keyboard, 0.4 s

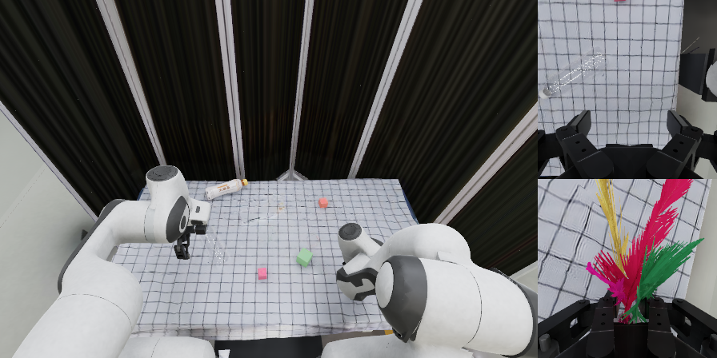R 372 991 385, 36 93 -7, 31 -19 -93, 20. L -245 773 408, -1 100 -3, 1 -3 -100, 85. Camera 1079, 1 74 67, 100 -2 0

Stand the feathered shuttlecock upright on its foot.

R> d8 r2 w16 i2 e11 l13 x1
